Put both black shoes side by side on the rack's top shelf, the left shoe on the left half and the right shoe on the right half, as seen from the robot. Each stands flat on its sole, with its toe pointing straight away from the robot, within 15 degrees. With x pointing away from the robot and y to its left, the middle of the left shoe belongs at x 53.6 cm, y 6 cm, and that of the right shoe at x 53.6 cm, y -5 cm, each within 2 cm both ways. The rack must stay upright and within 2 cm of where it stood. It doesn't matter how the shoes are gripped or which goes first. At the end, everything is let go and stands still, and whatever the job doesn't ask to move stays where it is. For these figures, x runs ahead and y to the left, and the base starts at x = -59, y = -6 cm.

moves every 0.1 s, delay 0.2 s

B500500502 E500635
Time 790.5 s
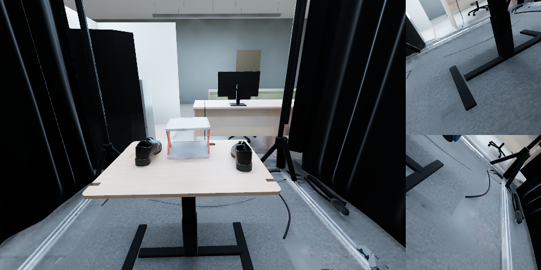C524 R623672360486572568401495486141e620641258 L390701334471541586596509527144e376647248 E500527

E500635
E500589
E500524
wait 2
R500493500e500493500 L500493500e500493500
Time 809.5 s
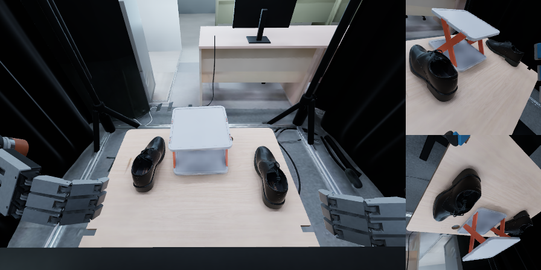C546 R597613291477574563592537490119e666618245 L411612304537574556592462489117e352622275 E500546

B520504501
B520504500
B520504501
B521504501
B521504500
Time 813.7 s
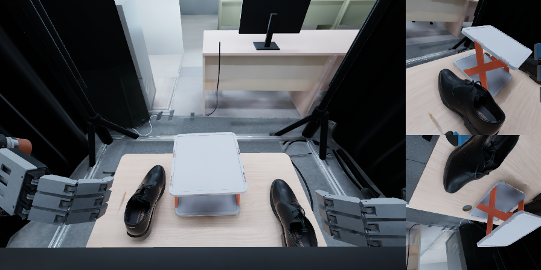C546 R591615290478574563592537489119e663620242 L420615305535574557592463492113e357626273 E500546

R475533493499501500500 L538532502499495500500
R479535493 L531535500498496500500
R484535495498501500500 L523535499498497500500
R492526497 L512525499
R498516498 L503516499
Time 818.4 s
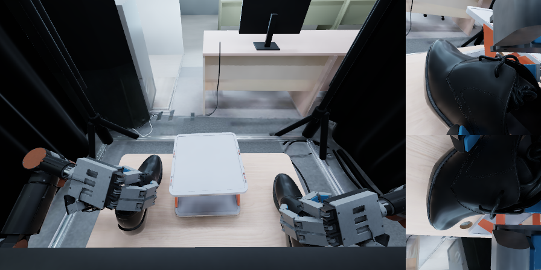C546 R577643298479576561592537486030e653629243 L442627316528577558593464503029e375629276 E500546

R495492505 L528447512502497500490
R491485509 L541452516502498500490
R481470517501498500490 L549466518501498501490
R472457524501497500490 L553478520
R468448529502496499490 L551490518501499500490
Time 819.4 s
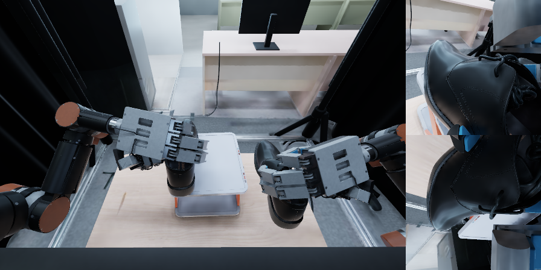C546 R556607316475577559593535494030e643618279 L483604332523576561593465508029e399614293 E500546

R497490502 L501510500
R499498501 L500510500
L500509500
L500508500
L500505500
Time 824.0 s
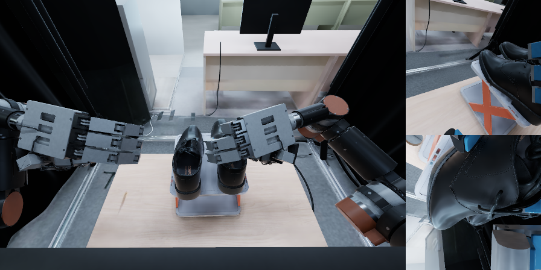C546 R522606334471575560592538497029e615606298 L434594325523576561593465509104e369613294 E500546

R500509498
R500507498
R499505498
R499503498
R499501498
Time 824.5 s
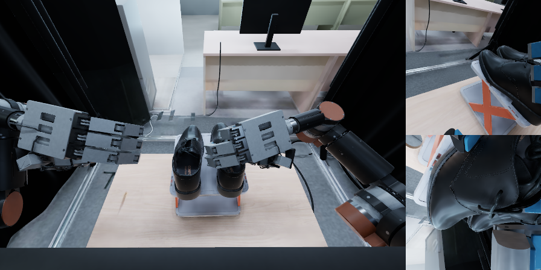C546 R522610334471575560592538497029e615608297 L434594325523576561593465509104e369613294 E500546

hold
hold
hold
hold
hold
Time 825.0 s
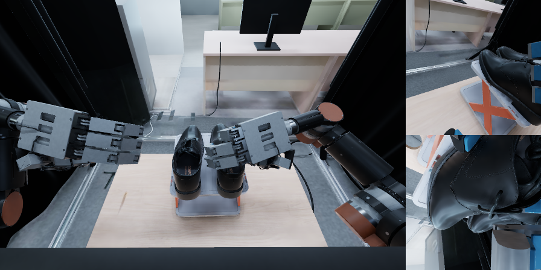C546 R522610334471575560592538497029e614609296 L434594325523576561593465509104e369613294 E500546

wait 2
R500500500500500501539
R501500500500500501539
R501499500500500500535
R501499500500500500509
R501499500500500500515
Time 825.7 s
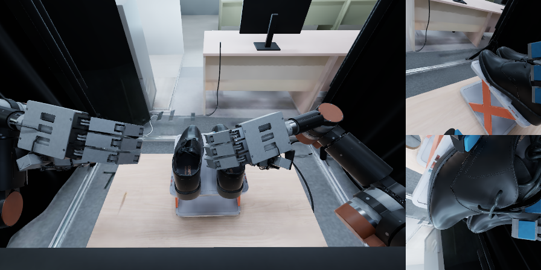C546 R522610334470575559592538497073e614609296 L434594325523576561593465509104e369613294 E500546

R501499500500500500512
R501499500500500500508
R500499500500500500505
R500492500
R500485500
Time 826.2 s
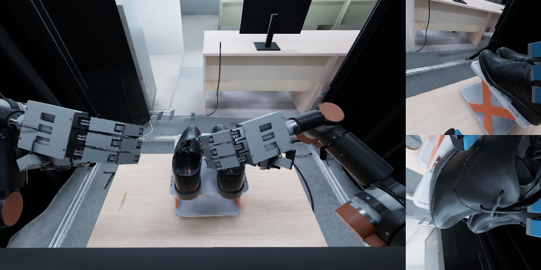C546 R522610334471575559592538497086e615608297 L434594325523576561593465509104e369613294 E500546

R500478501
R500473501
R505474500500500501510
R509476499500500501510
R522484499501500500510
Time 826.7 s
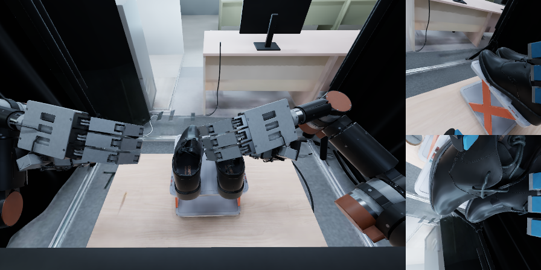C546 R523599333470575559592539497091e616604299 L434594325523576561593465509104e369613294 E500546

R534491499501500500508
R544496499500501500509
R552499498500501500506
R556500498
R557500498
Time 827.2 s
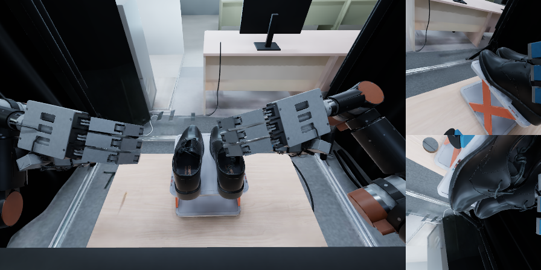C546 R543594332470575559592539498105e627603298 L434594325523576561593465509104e369613294 E500546

R551500498
R546500498
R534500498
R523500499
R512500500
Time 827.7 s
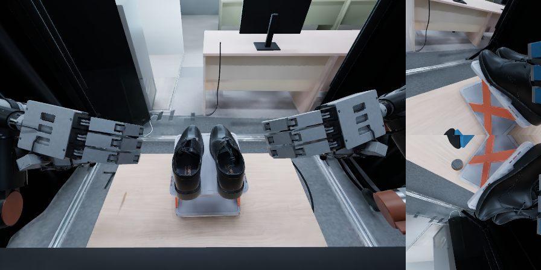C546 R569594330470575560592539497105e641603293 L434594325523576561593465509104e369613294 E500546

R503499500
hold
hold
hold
hold
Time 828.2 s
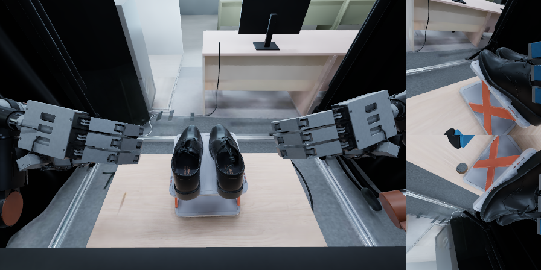C546 R572594330470575559592539497105e644603292 L434594325523576561593465509104e369613294 E500546

hold
hold
hold
hold
hold
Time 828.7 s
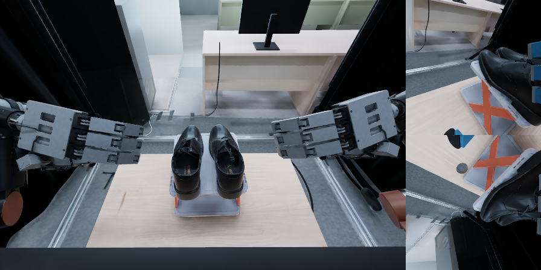C546 R572594330470575559592539497105e644603292 L434594325523576561593465509104e369613294 E500546

hold
hold
hold
hold
hold
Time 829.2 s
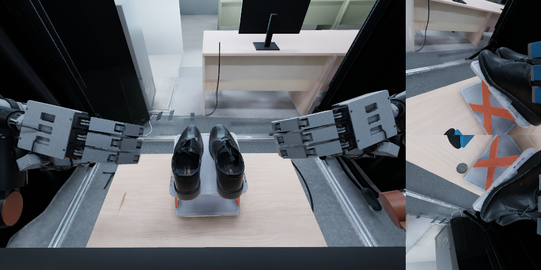C546 R572594330470575559592539497105e644603292 L434594325523576561593465509104e369613294 E500546

done
